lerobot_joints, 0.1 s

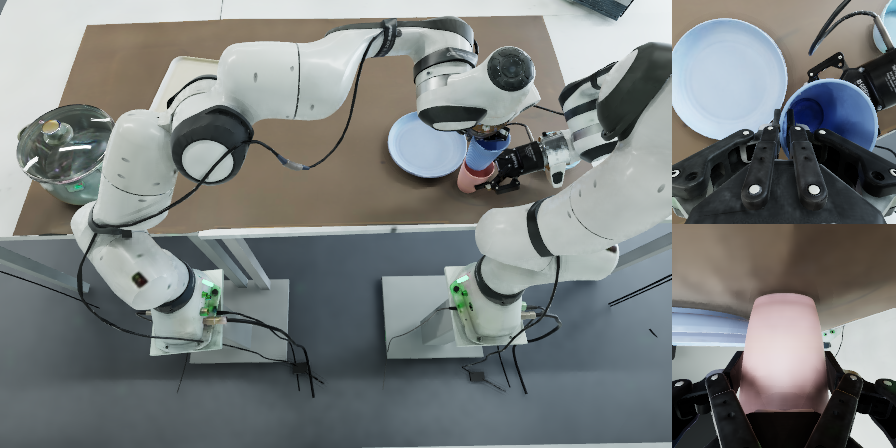R joints -17 -4 -20 -158 44 99 20, 264 -372 56, -7 90 -43, -100 -8 0, 73. L joints -50 38 -39 -73 43 116 -68, 289 -333 189, 32 -20 -93, -41 -91 5, 8. Camera -251 -1 930, 40 0 -92, -2 -100 0
{"right_j1.pos": -16.6, "right_j2.pos": -4.1, "right_j3.pos": -19.7, "right_j4.pos": -158.1, "right_j5.pos": 44.5, "right_j6.pos": 99.2, "right_j7.pos": 20.5, "right_grip.pos": 83, "left_j1.pos": -50.5, "left_j2.pos": 37.7, "left_j3.pos": -39.0, "left_j4.pos": -72.9, "left_j5.pos": 43.3, "left_j6.pos": 116.2, "left_j7.pos": -68.4, "left_grip.pos": 9}

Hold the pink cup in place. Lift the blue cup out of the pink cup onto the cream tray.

{"right_j1.pos": -16.6, "right_j2.pos": -4.1, "right_j3.pos": -19.7, "right_j4.pos": -158.1, "right_j5.pos": 44.4, "right_j6.pos": 99.2, "right_j7.pos": 20.5, "right_grip.pos": 38, "left_j1.pos": -50.5, "left_j2.pos": 38.4, "left_j3.pos": -40.3, "left_j4.pos": -69.4, "left_j5.pos": 41.0, "left_j6.pos": 113.2, "left_j7.pos": -64.7, "left_grip.pos": 0}
